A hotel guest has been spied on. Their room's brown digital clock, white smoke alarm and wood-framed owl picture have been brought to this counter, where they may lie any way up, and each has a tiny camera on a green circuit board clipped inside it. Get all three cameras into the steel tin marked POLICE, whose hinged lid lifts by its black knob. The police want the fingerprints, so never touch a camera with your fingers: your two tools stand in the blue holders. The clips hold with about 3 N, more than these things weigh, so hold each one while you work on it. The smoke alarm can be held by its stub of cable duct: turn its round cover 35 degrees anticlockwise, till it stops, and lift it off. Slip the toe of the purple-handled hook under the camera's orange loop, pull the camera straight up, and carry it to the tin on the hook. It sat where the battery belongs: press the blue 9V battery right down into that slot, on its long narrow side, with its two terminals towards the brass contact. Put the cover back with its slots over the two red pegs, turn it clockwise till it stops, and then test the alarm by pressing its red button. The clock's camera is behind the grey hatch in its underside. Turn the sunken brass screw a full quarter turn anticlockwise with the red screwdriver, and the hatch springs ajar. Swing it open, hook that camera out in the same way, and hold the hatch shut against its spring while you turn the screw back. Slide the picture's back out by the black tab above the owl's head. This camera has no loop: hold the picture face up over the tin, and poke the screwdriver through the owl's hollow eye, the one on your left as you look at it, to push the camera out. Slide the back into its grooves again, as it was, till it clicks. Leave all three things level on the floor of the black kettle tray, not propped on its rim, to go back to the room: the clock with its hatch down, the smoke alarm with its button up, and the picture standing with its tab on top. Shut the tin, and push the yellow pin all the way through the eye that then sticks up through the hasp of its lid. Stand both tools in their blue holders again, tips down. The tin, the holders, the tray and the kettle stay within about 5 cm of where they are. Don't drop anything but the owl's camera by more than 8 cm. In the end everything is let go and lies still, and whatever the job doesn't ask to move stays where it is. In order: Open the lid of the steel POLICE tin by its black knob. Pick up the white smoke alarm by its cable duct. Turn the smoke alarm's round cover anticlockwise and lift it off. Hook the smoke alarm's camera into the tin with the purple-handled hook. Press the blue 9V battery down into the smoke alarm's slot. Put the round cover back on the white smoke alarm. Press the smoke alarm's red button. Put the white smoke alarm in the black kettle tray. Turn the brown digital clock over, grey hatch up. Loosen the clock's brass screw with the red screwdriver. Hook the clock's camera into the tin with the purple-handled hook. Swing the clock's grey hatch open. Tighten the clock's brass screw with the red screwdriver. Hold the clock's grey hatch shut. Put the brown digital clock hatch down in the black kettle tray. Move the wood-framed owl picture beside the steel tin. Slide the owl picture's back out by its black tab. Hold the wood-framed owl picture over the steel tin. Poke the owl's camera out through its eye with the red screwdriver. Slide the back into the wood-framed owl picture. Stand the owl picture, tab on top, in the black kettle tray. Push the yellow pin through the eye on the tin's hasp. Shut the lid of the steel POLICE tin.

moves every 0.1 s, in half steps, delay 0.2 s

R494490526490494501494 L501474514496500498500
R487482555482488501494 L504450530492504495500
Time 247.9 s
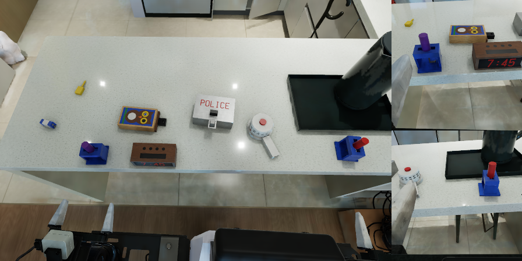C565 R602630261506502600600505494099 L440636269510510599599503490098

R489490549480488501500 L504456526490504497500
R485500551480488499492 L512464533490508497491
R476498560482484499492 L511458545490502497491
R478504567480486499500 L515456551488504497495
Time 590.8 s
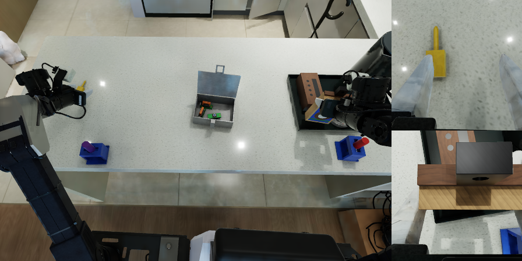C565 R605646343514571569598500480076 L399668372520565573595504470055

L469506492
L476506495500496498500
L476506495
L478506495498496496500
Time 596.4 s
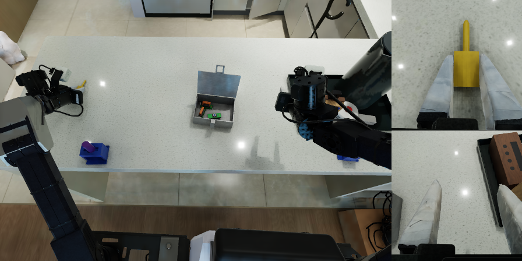C565 R567632346517551584598498481051 L392675378520565574597500474021

R421492525514496501500
R421494525514498499500
R421494525512498499500
R419494525512498499500
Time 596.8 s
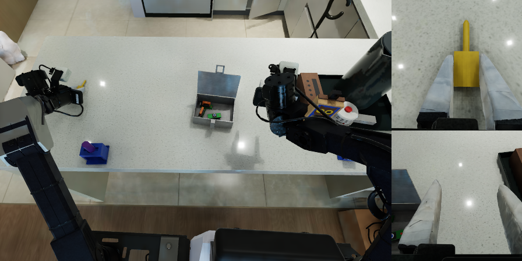C565 R555630350516544588598499482051 L392675378520565574597500474021

R423492525514498499500
R421496523514498499500
R423500523514498499500
R427502521512498499500
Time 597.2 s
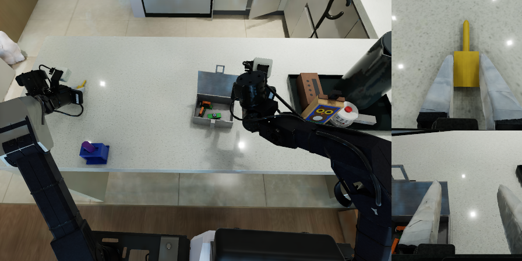C565 R540629355517536592598499483051 L392675378520565574597500474021

R451502513508498500500
R463508510506498500500
R467512510
R467514510506500502500
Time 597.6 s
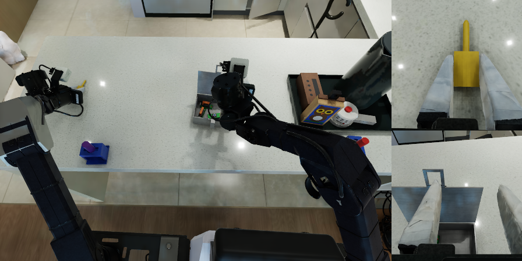C565 R529630359516529594599499484051 L392675378520565574597500474021

R470516506
R476514505504498500500
R482506505
R484504503
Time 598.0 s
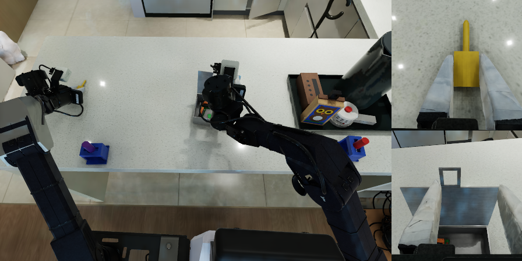C565 R524632361516527595599500484051 L392675378520565574597500474021

R484504503504500500500
R482506501
R482510501
R488504501
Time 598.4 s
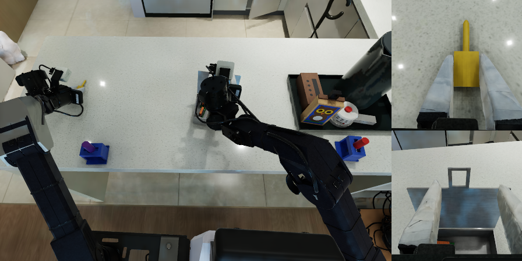C565 R522633362516524596599500484051 L392675378520565574597500474021

R494500498
hold
hold
hold
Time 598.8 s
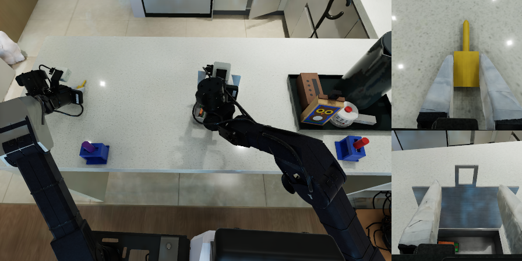C565 R520634362515524596599500484051 L392675378520565574597500474021

hold
R503502514
R508506528502500500500
R508508528
R514512529
R510508525
R509504523
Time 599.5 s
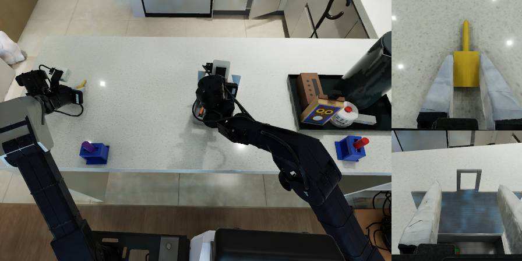C565 R520635366515523596599500484051 L392675378520565574597500474021

R507504518
R507506516
R507506518
R509506519
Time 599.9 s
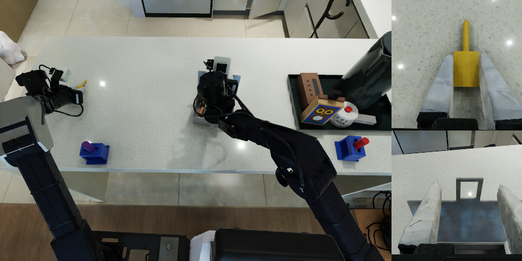C565 R520635368515523596599501484051 L393675378520565574597500474021

R509506519
R507504516
R507504510500502498495
R506504506500502498495
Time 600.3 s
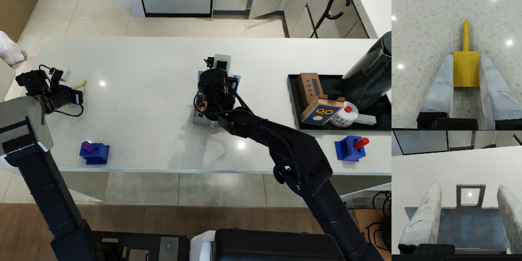C565 R521636371515523596599501484051 L393675378520565574597500474021

R506504504500500500493
R506502504500500500493
R506500504500502500493
R504500504500502500493
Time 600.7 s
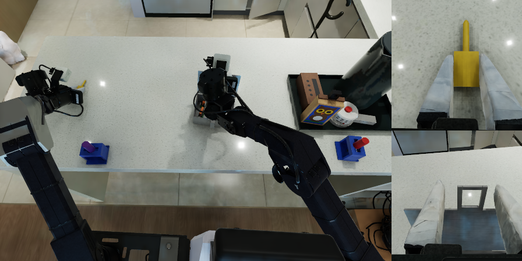C565 R521636371515522596599500484043 L393675378520565574597500474021

R502500502500500500493
R502502502500500500493
R502500500500500500493
R500498500500500500493
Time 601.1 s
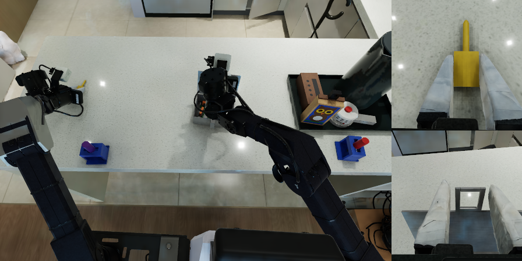C565 R522636372516522596599500484032 L393675378520565574597500474021

R498500500500500500493
R500500500500500500493
R500500500500500500493
R500500500500500500495
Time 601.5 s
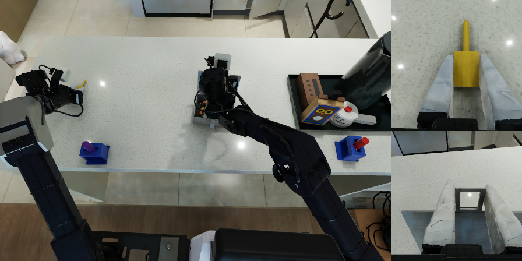C565 R521636372515523596599500484026 L393675378520565574597500474021

R500500500500500500495
R500500500500500500506
hold
hold
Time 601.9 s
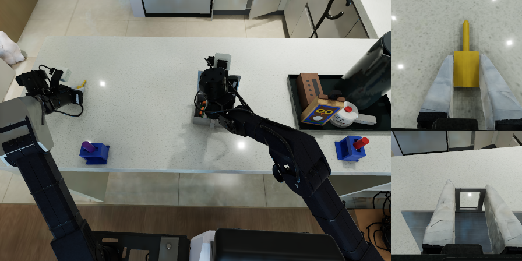C565 R521636372515523596599500484026 L393675378520565574597500474021

hold
R494498474498500500500 L500472498
R489496449496500500500 L502442496
R486498433492500500500 L527438488502514502490
R478504433492496500500 L551438487508528503490
R481504451494496500500 L548446493510522503490
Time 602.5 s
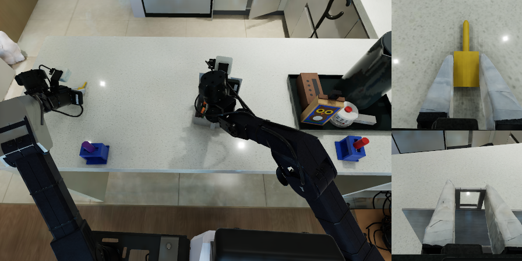C565 R522636366517524595598500482026 L395674375523568569596497471021

R481512451494496500500 L551462489508522503490
R481518445494496502500 L559466482508530503490
R483516453494496500500 L547468487508524502490
R483522455494496500500 L547464487508522502490
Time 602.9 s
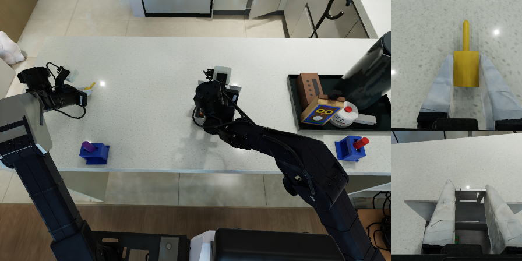C565 R520637358517527595598500482026 L405671372534567566590498456021

R485528451494498502500 L555466483508528503490
R485528457494498500500 L547466487508524502490
R485532459494496500500 L551468489508524502490
R485538459492496500500 L557470482508528503490
